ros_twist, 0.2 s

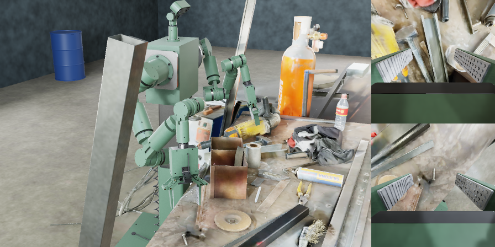R 360 -704 149, 8 -11 -99, -83 -56 0, 85. L 462 126 190, 24 10 -97, 38 -92 0, 85. Base. Camera 750 -1831 892, -31 89 -34, 95 33 0

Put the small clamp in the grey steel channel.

right_twist: {linear: {x: 0.000, y: 0.000, z: 0.000}, angular: {x: 0.00, y: 0.00, z: 0.00}}
right_gripper: {position: 0.085}
left_twist: {linear: {x: 0.000, y: 0.000, z: 0.000}, angular: {x: 0.00, y: 0.00, z: 0.00}}
left_gripper: {position: 0.085}
cmd_vel: {linear: {x: 0.043, y: 0.020}, angular: {z: 0.00}}
